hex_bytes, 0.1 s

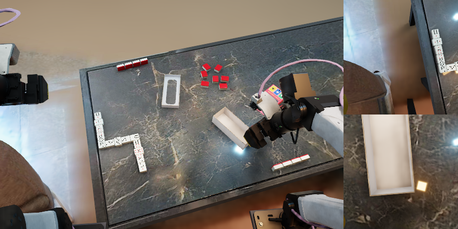R 270 687 394, -22 92 32, 81 -1 59, 94. L -353 485 368, -5 88 47, 100 1 10, 94. Camera 792, 0 84 54, 100 0 0

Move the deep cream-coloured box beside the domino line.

7F07ED81D8097F27E8000800800800800800800000
